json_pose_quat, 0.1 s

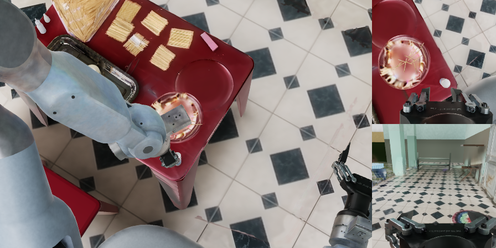R 547 -221 158, 96 11 -24, 12 -99 2, 103. L 311 186 104, 15 -9 -98, -50 -87 1, 42. Camera 122 26 1210, 23 14 -96, 52 -85 0
{"right": {"position": [0.547, -0.221, 0.158], "rotation": [0.030, -0.785, -0.054, -0.617], "gripper": 0.103}, "left": {"position": [0.311, 0.186, 0.104], "rotation": [0.026, 0.962, -0.257, 0.085], "gripper": 0.042}}

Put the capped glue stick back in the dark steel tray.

{"left": {"position": [0.308, 0.178, 0.103], "rotation": [0.027, 0.962, -0.259, 0.084]}}
